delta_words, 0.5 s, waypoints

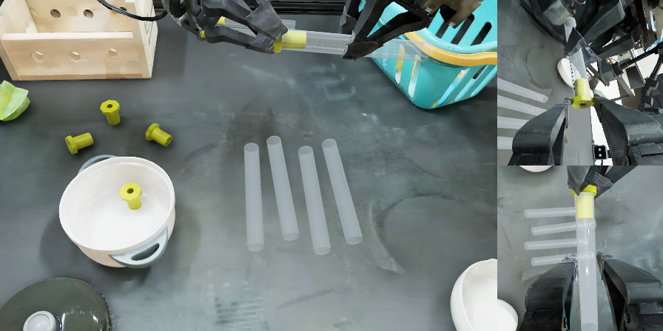R 101 240 343, -49 87 -1, -2 0 100, 18. L 28 237 344, 87 26 -42, 1 -86 -51, 22. Camera 426, 2 78 62, 100 -2 0

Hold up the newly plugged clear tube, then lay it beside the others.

R left 1 up 1 tipleft 1 close 18 L right 2 down 7 near 1 tipaway 0 close 22
